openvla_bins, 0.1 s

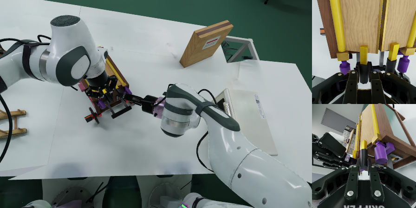R -151 -37 707, -92 -28 26, 23 14 96, 19. L -210 -34 686, 4 51 86, 82 -50 26, 19. Camera 868, 19 -42 -89

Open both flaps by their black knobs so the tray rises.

131 125 127 128 128 128 1 126 129 124 128 128 128 0
